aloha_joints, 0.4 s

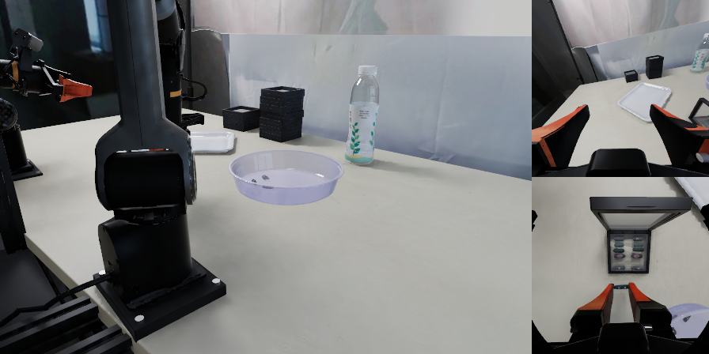R joints 58 100 -56 9 44 -42, 189 -27 59, 0 15 -99, 100 -3 0, 28. L joints -2 0 -1 3 16 6, 170 294 177, 98 3 -21, -1 -98 -18, 100. Camera -194 -637 289, 69 63 -36, 67 -74 0
[-0.029, 0.005, -0.013, 0.050, 0.275, 0.104, 1.00, 1.015, 1.752, -0.982, 0.150, 0.774, -0.741, 0.28]

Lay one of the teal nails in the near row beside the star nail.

[-0.029, 0.005, -0.013, 0.050, 0.275, 0.104, 1.00, 1.095, 1.859, -1.048, 0.161, 0.696, -0.643, 0.25]
